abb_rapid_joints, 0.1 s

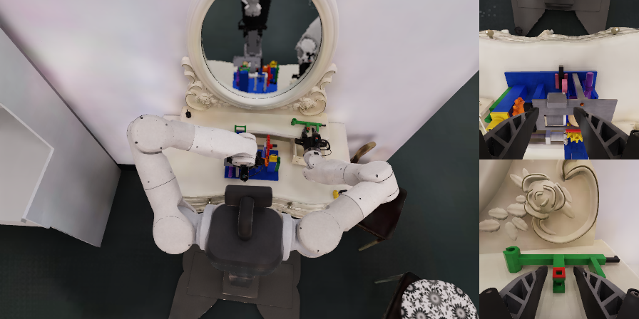R joints 4 -38 -51 -97 102 -41 -36, 577 -284 108, 97 -1 -24, -3 -100 -7, 34. L joints -42 -70 34 -122 -11 0 -56, 331 5 193, 25 -3 -97, 2 100 -2, 43. Camera -199 12 1242, 47 2 -88, 6 -100 1
T_ROB_R: MoveAbsJ [4.1,-37.6,-51.3,-97.0,101.6,-40.7,-36.1], vmax, fine, tool0;
T_ROB_R: g_MoveTo 34.4;
T_ROB_L: MoveAbsJ [-42.2,-69.8,33.7,-121.9,-10.9,0.0,-56.3], vmax, fine, tool0;
T_ROB_L: g_MoveTo 42.6;

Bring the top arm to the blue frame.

T_ROB_R: MoveAbsJ [2.5,-38.0,-49.4,-95.4,101.7,-40.0,-35.7], vmax, fine, tool0;
T_ROB_R: g_MoveTo 33.4;
T_ROB_L: g_MoveTo 42.9;
